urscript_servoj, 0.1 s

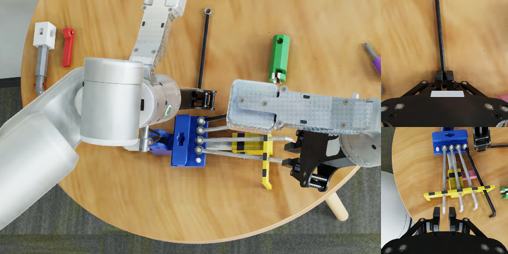R joints 79 41 -108 -72 47 8 43, 470 -124 70, 7 58 -81, 99 -10 1, 11. L joints -56 2 70 -44 -93 42 44, 567 25 11, 35 -3 -94, -11 -99 -1, 5. Camera 309 -208 715, 28 31 -91, 10 -95 -29
servoj([1.3865, 0.7212, -1.8854, -1.2597, 0.8194, 0.1374, 0.7562]) # right
rq_move(214) # right
servoj([-0.9849, 0.0386, 1.2304, -0.7618, -1.6293, 0.7300, 0.7632]) # left
rq_move(237) # left

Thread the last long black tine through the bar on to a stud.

rq_move(217) # right
servoj([-0.9853, 0.0380, 1.2289, -0.7644, -1.6311, 0.7308, 0.7638]) # left
rq_move(255) # left
